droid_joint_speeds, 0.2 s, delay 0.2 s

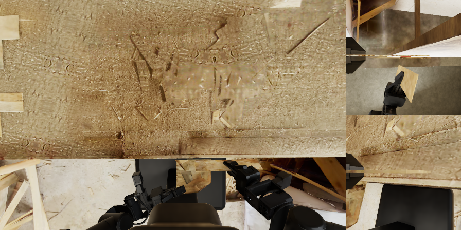R joints 39 -75 48 -145 -159 -39 -1, 56 -170 88, 26 43 -86, -96 1 -28, 3. L joints 28 30 -63 -67 79 -14 -59, -65 -2 19, 34 -94 -3, 0 -3 100, 3. Camera 316 6 865, -10 2 -99, -2 -100 -2

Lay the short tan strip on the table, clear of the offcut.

[-0.01, -0.12, -0.10, 0.43, -0.01, 0.46, 0.43, 1.00, 0.00, 0.34, 0.06, -0.62, 0.09, 0.15, 0.49, 1.00]
